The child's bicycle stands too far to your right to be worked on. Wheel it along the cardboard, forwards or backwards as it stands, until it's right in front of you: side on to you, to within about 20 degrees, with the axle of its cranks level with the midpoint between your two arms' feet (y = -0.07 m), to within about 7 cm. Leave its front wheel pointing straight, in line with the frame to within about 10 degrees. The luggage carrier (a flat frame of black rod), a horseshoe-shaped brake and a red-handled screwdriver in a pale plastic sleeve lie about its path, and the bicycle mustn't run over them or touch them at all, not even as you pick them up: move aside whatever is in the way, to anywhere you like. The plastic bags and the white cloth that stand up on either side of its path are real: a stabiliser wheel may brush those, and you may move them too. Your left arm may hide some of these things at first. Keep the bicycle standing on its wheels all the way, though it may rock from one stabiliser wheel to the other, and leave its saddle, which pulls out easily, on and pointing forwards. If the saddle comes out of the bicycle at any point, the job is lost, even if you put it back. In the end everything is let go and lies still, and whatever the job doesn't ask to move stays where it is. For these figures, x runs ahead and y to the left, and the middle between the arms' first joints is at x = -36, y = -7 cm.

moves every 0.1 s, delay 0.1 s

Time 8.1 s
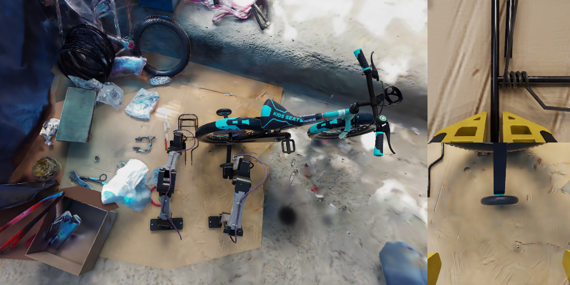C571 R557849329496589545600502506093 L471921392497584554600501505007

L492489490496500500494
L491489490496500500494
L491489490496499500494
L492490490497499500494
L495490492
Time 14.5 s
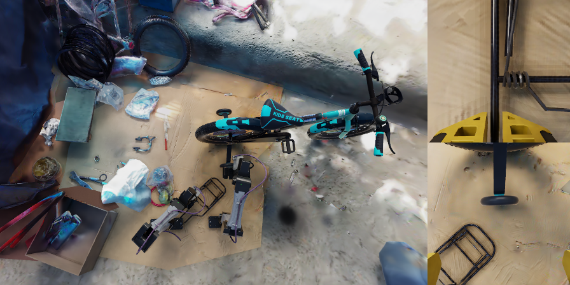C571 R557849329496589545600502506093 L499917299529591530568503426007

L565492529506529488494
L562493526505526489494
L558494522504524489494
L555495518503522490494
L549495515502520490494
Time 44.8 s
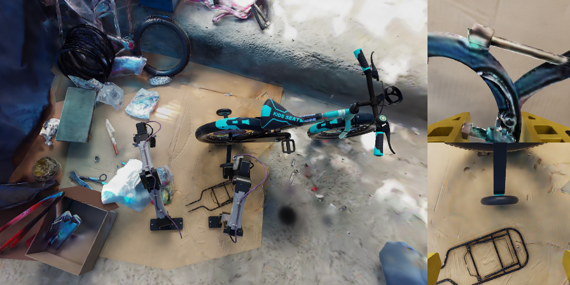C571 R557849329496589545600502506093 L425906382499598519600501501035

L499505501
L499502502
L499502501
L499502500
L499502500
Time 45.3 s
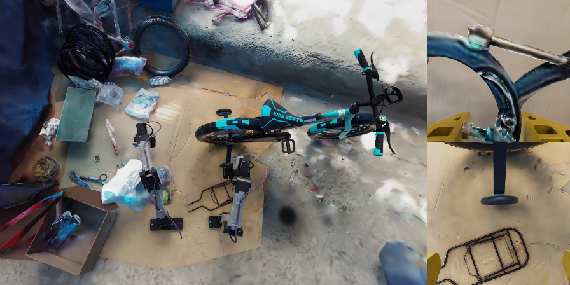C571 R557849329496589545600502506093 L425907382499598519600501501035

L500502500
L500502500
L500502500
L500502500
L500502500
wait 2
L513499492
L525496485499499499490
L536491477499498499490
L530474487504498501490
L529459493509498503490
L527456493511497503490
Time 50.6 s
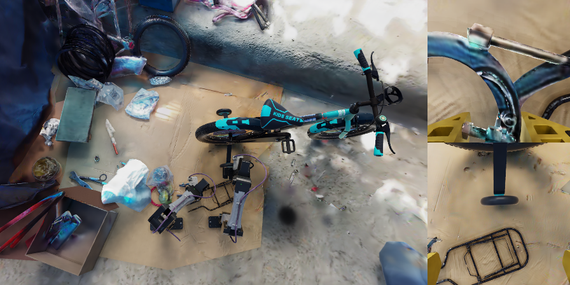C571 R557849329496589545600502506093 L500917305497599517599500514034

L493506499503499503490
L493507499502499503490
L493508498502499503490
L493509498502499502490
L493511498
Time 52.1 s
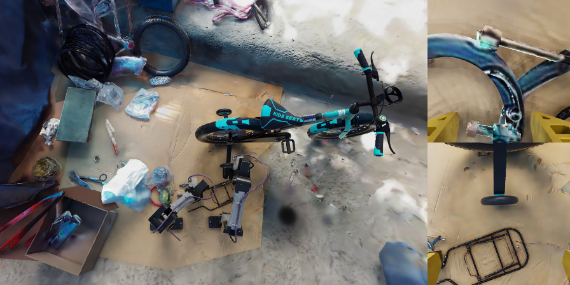C571 R557849329496589545600502506093 L500920305496598521599500515054

L497501497
L498501497
L498501497
L498501497
L498501497
L498501497
L498501497
L499501497
L499500498
L499500498
L499500498
L500500498
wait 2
L499488496499500500506
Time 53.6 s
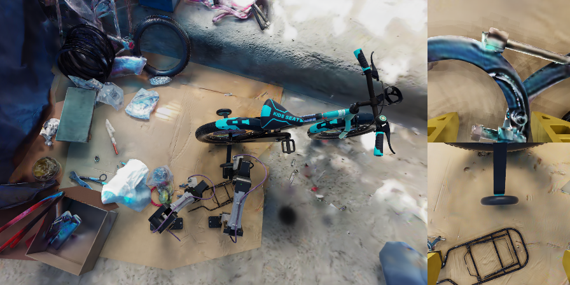C571 R557849329496589545600502506093 L499920305495598520599501515054

L498476494500500500506
L500455496
L505435502503500497500
L502430515504499496500
L494436521503498496500
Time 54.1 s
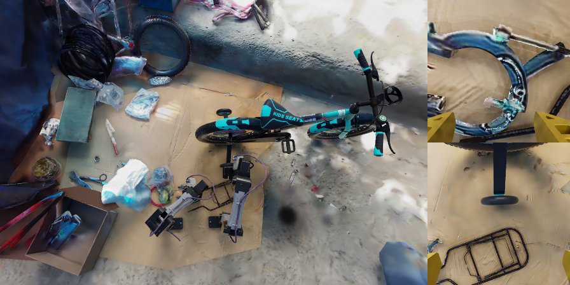C571 R557849329496589545600502506093 L497910302494598516599504515059

L481458526501498498496
L475473531500499499500
L476481534501501498500
L479484539502503497495
L481486543502504496495
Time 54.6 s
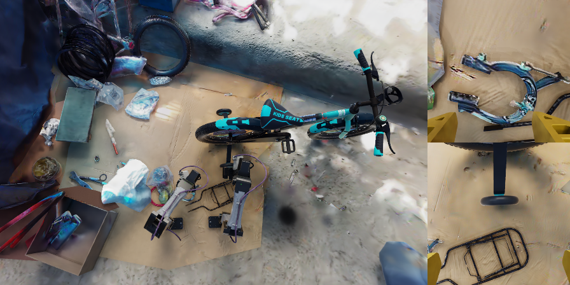C571 R557849329496589545600502506093 L486899310493599511597504523055

L480487545502504497500
L490487536504505497500
L489487536505505497495
L486488538504504497495
L478487546504502497500
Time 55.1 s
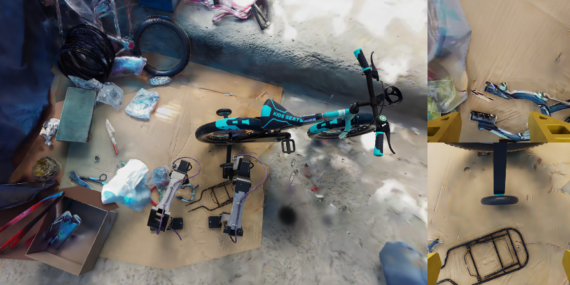C571 R557849329496589545600502506093 L477898320494600507597504524049

L485488539505502498500
L485489538505503498495
L483488539504503498495
L477488546503501498500
L482489538504501499500
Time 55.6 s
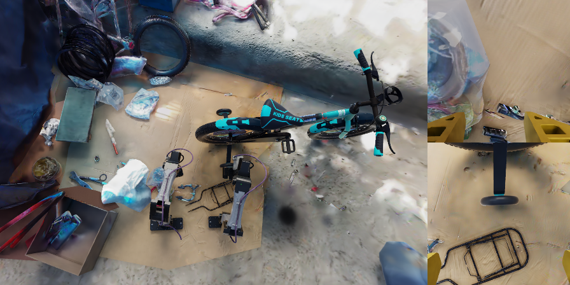C571 R557849329496589545600502506093 L468897331496600503596503526043

L482492536504502499500
L480493536503503499500
L477494541504501499500
L472500542504501500494
L473505539504502500494
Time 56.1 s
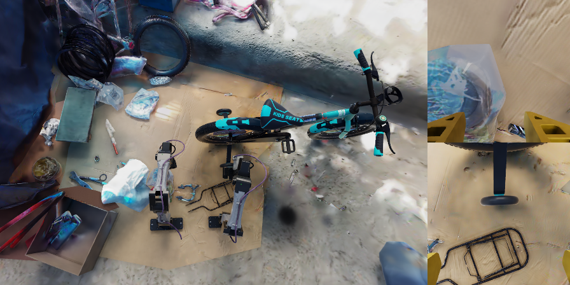C571 R557849329496589545600502506093 L458898342497600501596503529042

L480504533504502500500
L481512530505502500500
L481518528506503500500
L485514528507503500500
L483520530508502500500
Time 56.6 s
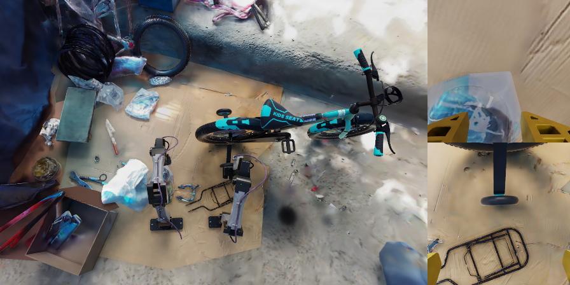C571 R557849329496589545600502506093 L449905347498600496595503530037

L484521531509503501500
L484522531509503501500
L489523526509502501500
L494522521508502501500
L498519518508502501500
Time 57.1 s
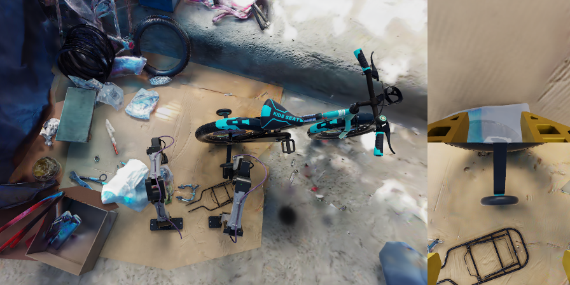C571 R557849329496589545600502506093 L445912350499600497596502529037

L498517519508502501500
L498514519508502501500
L498512519508502501500
L498511518507501501500
L498512517507501501500
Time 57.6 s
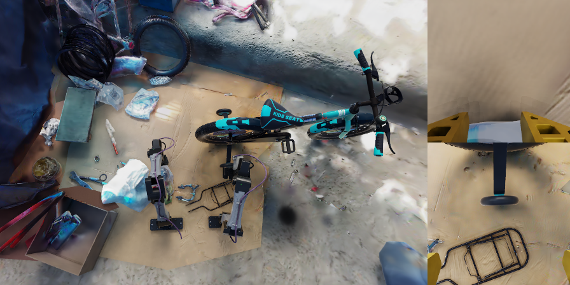C571 R557849329496589545600502506093 L445917350499600498596502529037

L499513516507501501500
L499511515506501501500
L498507517507501501500
L498504519507501501500
L498503518507501501500
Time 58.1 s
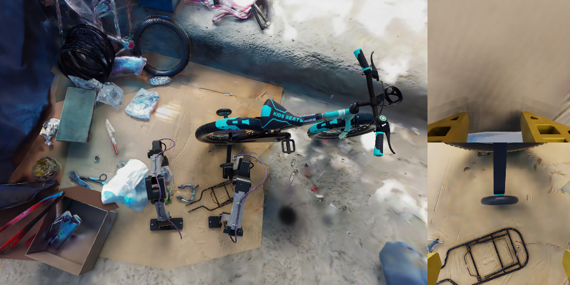C571 R557849329496589545600502506093 L445920349499600498596502529037

L498503517506501501500
L498503517506501501500
L499502515505501501500
L499500512505501501500
L499497510504501501500
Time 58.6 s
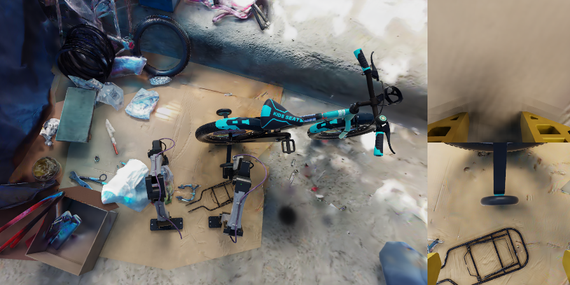C571 R557849329496589545600502506093 L445922352498600500596502528037

L500497507
L500497504
L500497503
L500497502
L500497502
L500497502
L499498501
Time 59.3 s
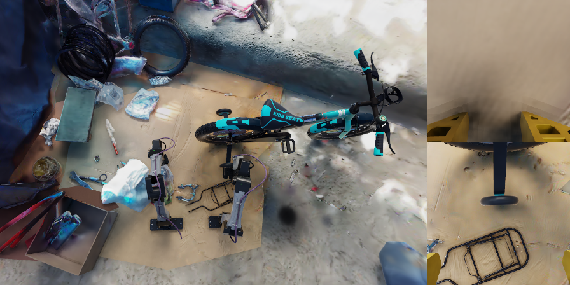C571 R557849329496589545600502506093 L444921354498600503596501528037

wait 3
L503499491
L505499485
L505499482
L506497479
L506497479
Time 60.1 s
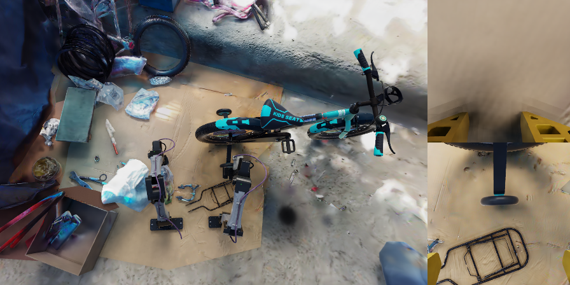C571 R557849329496589545600502506093 L445922351498600504596501528037

L506497480
L505497484
L505497486
L506497486
L506497483
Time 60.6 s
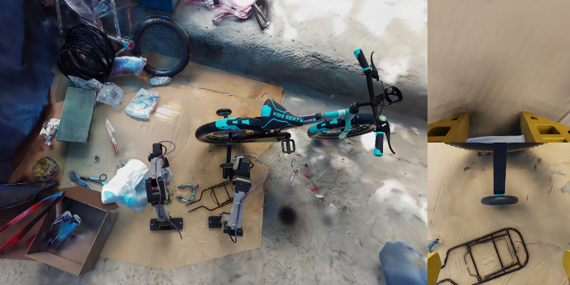C571 R557849329496589545600502506093 L446922348498600504596501528037

L507497481
L506497481
L506498482497499499500
L505498484497499499500
L505498484497499499500
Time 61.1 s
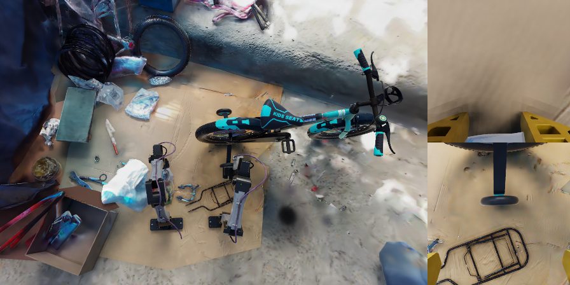C571 R557849329496589545600502506093 L446921347497600506596501527037

L505498484497499499500
L505498484497499499500
L504499485496499499500
L504500489497499499500
L503501492497499500500
L503501492497499500500
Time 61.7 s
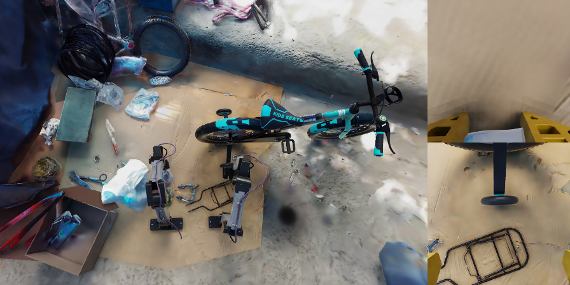C571 R557849329496589545600502506093 L447921345497600506596501528037

L502501494497500500500
L500501495
L500501496
L500501497
L499501498
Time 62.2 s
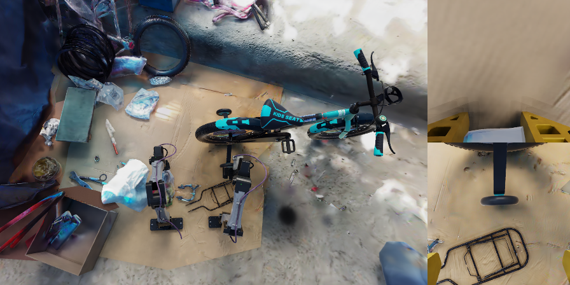C571 R557849329496589545600502506093 L447921344498600505596501528037

L499501498
hold
hold
hold
hold
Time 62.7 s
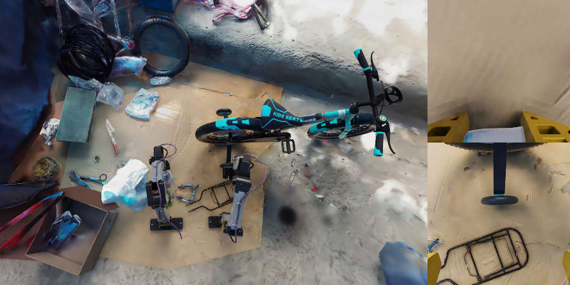C571 R557849329496589545600502506093 L447921343498600504596501528037

hold
R506499506506503504500 L501501494
R511498512512506508500 L503501488
R515497518517508511492 L505501483
R514492522522508513492 L506500483
R512487526525508514491 L505500492
R512485528526507514495 L502499501
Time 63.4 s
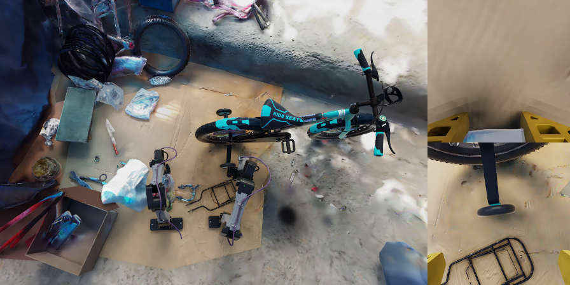C571 R563851331493583555599511496085 L449921336498600501596502527037

R513484530527507514492 L500499507504499500500
R513483530527507514495 L500498508504499500500
R513482529528508514493 L497491516504499500500
R514479529528508514495 L495484523504499500500
R514477527528507512493 L493470526504499500500
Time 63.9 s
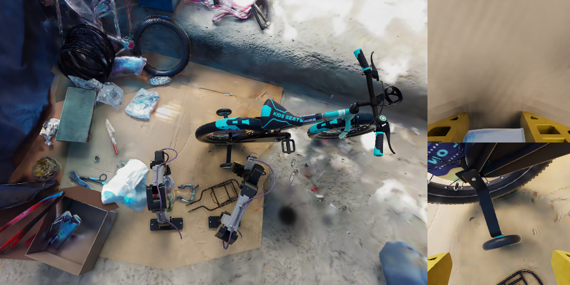C571 R569852339489567574595529488074 L449921335498600500596502527037

R513475526527507511495 L491459527504499501500
R510476522523505509500 L492462523504500501500
R510475520522505508495 L491460517503499500500
R511475518522505507495 L490457513
R511478517521505507500 L488453514504499500500
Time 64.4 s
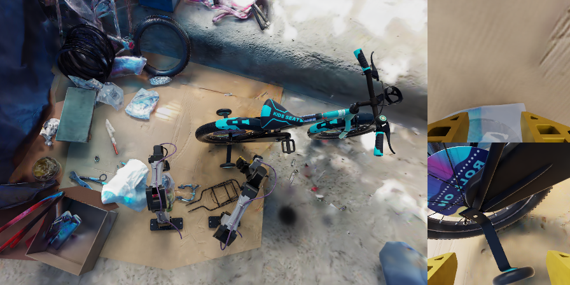C571 R574851346490548587588545485066 L448908340498600500596502527037

R512478517522506508495 L482451512506498501500
R514476517524506508495 L478451508507498502500
R513476515522506507500 L478456507508498502500
R513474515522506506495 L472457505510497504500
R514474516523506506495 L467458503513495505500
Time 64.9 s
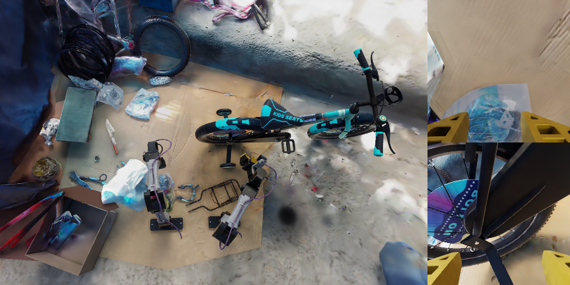C571 R579851352494532595581557486059 L443894340498600500595502531037

R514478515521506506500 L466462503513495505500
R515482515519506507495 L461464502515494506500
R517482514519507507495 L457466502516494507500
R517482513519508507500 L454468501516493508500
R518483513519509507495 L452470500517493509500
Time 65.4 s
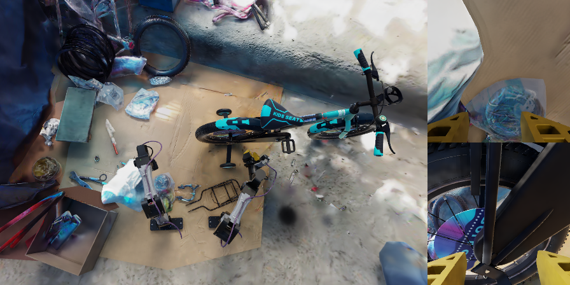C571 R583848358498512599572569493051 L430884334495600508591501542037

R519482513520510507495 L453472501517493510500
R518482511519510506500 L455475502516494510500
R513482508516508504500 L464480507514496509500
R507482504513505501500 L466481510514497509500
R504483501510503499500 L469482511513498509500
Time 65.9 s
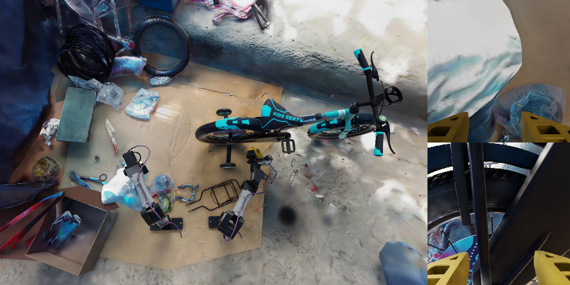C571 R588847361506500600566575496047 L419878329490598515586501551037

R502488500507502499500 L468481511514498509500
R502493501505502499500 L470481511514498509500
R502496501504502499500 L473481512513499508500
R502497501503502499500 L475482513512499508500
L477482514512499508500
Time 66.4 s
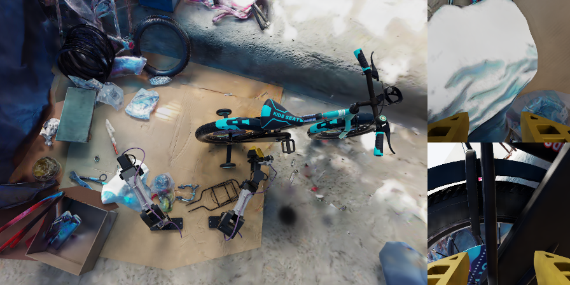C571 R589844362508494599566575499047 L413877326486598517584502555037

R500498500 L477481515513499508500
L476481515513499508500
L477480515513499508500
L480481517513500508500
L483481518513501508500
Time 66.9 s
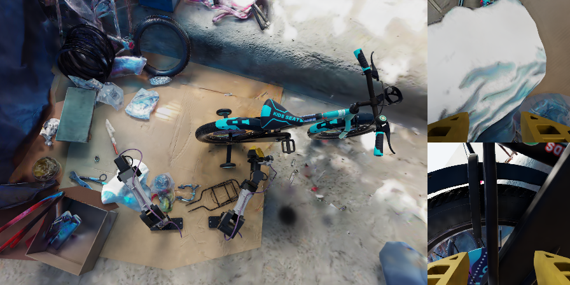C571 R589843362509492599567575500047 L410876325485597518582502557037

L484482519512501507500
L484482518512501507500
L484483518511501507500
L484483517511501507500
L485484517511501507500
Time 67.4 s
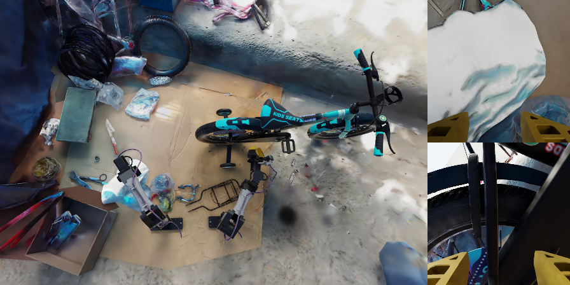C571 R589843362509492599567575500047 L409876325484597520582502557037

L488485515510501506500
L491487513508501505500
L494490509505500503500
L496494505503500502500
L499499502
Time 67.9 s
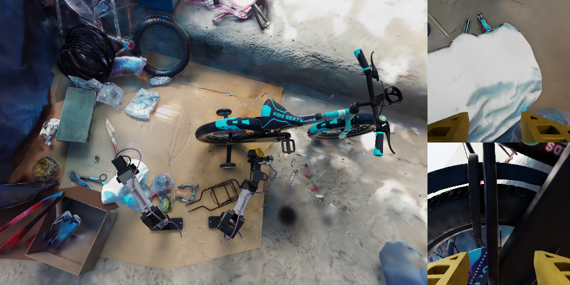C571 R589843362509492599567575500047 L406871329479593529583501556037

hold
L501502498
L501502498
L501502498
L501502498
L501502498
L501502498
L501502498
L501502498
R500493509500500501505 L501502498
R500485518500500500505 L501502498
R502476526500500500509 L501502498
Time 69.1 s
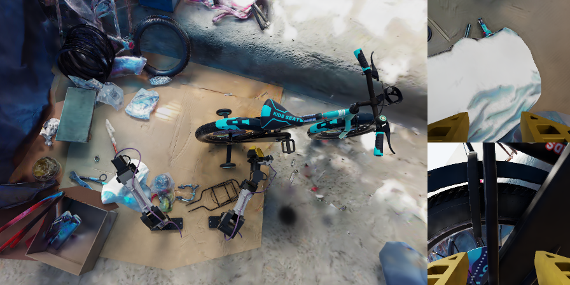C571 R588843363508493599566575500050 L405871330479593530583501556037

R505468529501501500506 L501502499
R507474527 L501502499
R508485525 L501502499
R508494524 L501502499
R508496521 L501502499
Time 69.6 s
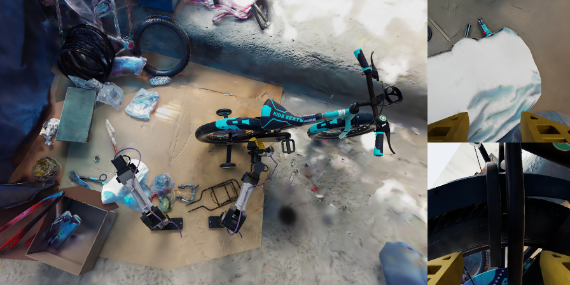C571 R588837374507493600566575501057 L405871330479593530583501556037

R507492515 L501502499
R506489512502502499500 L501502499
R506488512502502498500 L501502499
R506488513502502498500 L501502499
R505490511 L501502499
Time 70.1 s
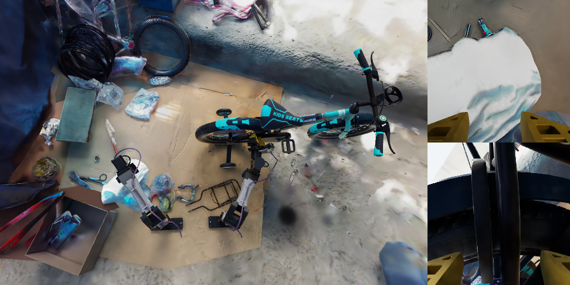C571 R589837378507494600565576499057 L405871330479593530583501556037

R505490510 L501502499
R505490511
R505489511
R505490509
R505491507502501498496
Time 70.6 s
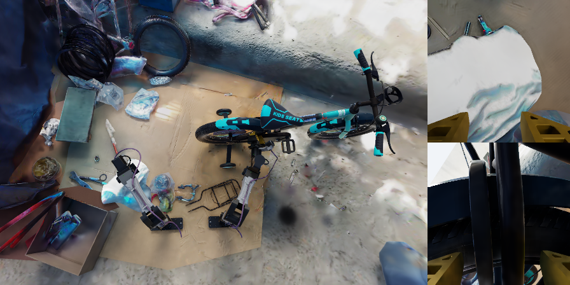C571 R589837380508494600565576499057 L405872329479593529583501556037

R505491505
R505491505
R505489504502501498500
R505489504502501498500
R504491503
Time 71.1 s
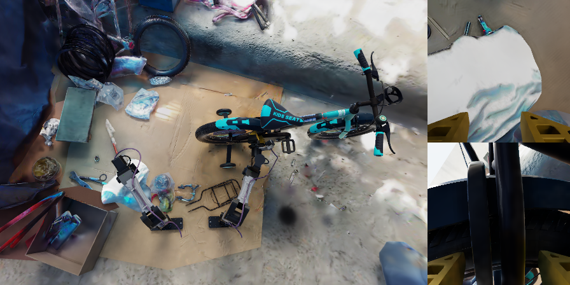C571 R589836381508494600565576500054 L405872329479593529583501556037

R503496502501501499460
R503500501500501499460
R501499500500501499466
R494491499503498498485
R495491499503498500486
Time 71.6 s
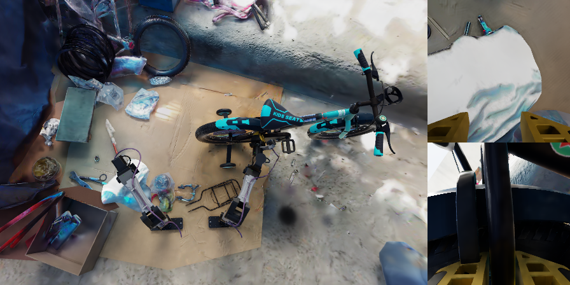C571 R592837382511495599566575496015 L405872329479593529583501556037

R495491499503498500486
R495492499503498500490
R495492499503498500490
R495492499503498500490
R495492499503498500490
R495492499503498500490
R496492499503498500490
R496492499503498500490
R496492499503498500490
R496493499
R496493499
R496493499
R496493499
R496493499
R496493499
R496493499
R496493499
R497493499
R497494499
R497494499
R497494499
R497494499
R497494499
R498497501501499500490
R500500502499500500490
R500500505
R499499507497500500490
R499499511496500500490
R499498515495500500490
R499497519493500499490
R498497523492500499490
R496497524492500499490
R494498523492501499490
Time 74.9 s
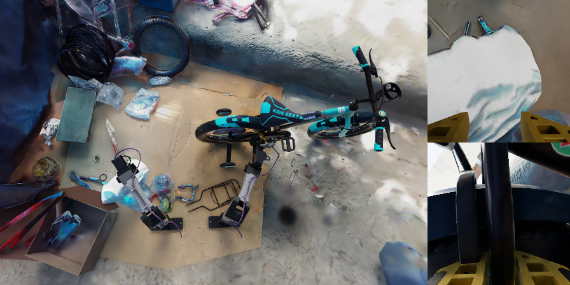C571 R592836385510499599566575494015 L406872329479593529583501556037

R490498521492501499490
R486498520492501499490
R481498518493501499490
R479499515493501499490
R479499511494502499490
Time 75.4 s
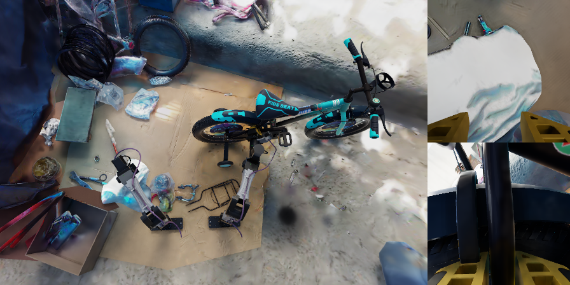C571 R585836391508505600567574490016 L406872329479593529583501556037

R478500508495503499490
R478500504496504499490
R479500501496505499490
R482501497496506498490
R486501494496507498490
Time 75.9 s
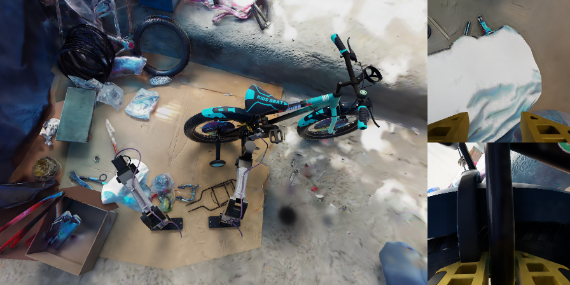C571 R572835395504506600567574493016 L406872329479593529583501556037

R497502492496508498490
R503502490496509498490
R510502488496511497490
R515502487495513497490
R522502487495514497490
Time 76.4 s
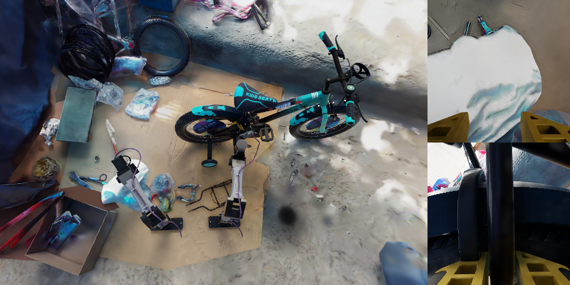C571 R558835396497506600566575498016 L406872329479593529583501556037

R525502487495515496490
R526502487495515496490
R524502487495515496490
R522502487495515496490
R520502486495515496490
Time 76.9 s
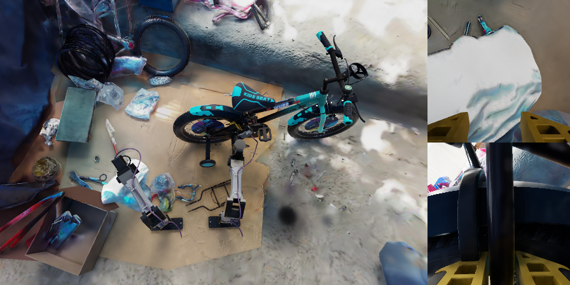C571 R557835396497506600566575498016 L406872329479593529583501556037

R519502486495515496490
R519502487495514496490
R519502488495513497490
R519502488495512497490
R519502488495512497490
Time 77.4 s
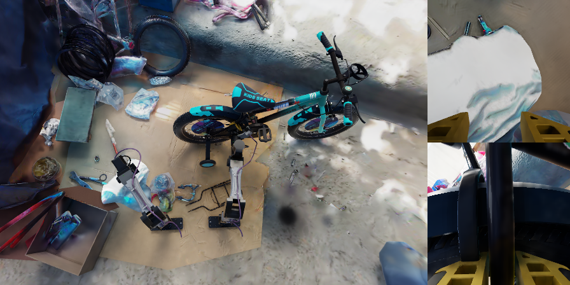C571 R557835395499506600566575496016 L406872329479593529583501556037

R519502488495512497490
R519502488495512497490
R518502489495512497490
R518502489495511497490
R518502491495510497490
R517502492496510497490
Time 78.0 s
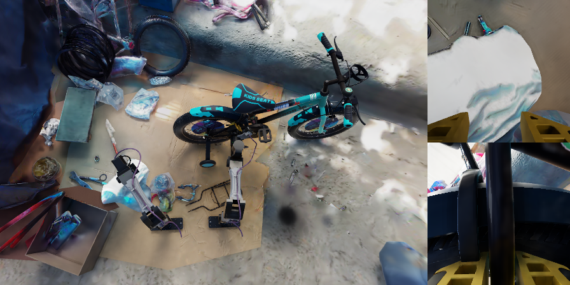C571 R557835394501507600567574494016 L406872329479593529583501556037

R516502493497509497490
R515502495497508498490
R514501497498506498490
R513501500499506498490
R510501502500504498490
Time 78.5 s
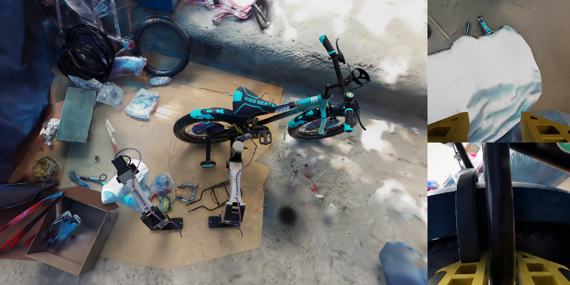C571 R558836392505511599567573489015 L406872329479593529583501556037

R510500503501504498490
R510500503501504498490
R510500503501504498490
R509500503501504498490
R509500503501503499490
R509500503501503499490
R508500503501503499490
R508500503501503499490
R507500503
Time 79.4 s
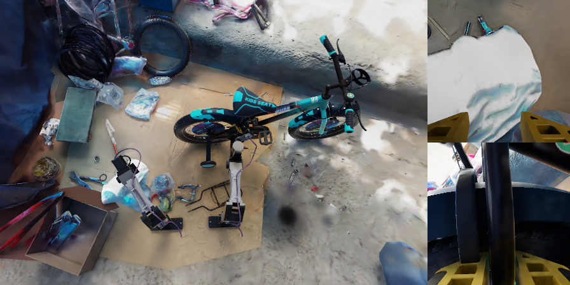C571 R559836392507511599567573487015 L406872329479593529583501556037

R505500503
R502500503
R499500503
R498500503
R498500503
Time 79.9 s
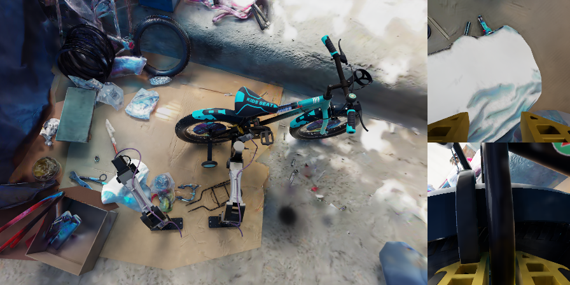C571 R561836391509511599567573486015 L406872329479593529583501556037

R498500503
R498500503
R498499503
R498500503
R498500502
R497500501
R497500500
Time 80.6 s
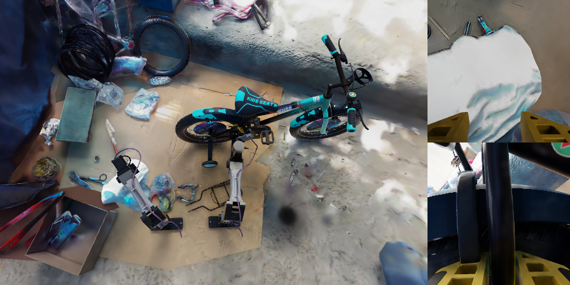C571 R561836392510509599567573486015 L406872329479593529583501556037

R497500500
R497500499
R494500499
R492500499
R487500499
R481500498
R472500497
R466500496
R456500495500497500490
R448500493500495501490
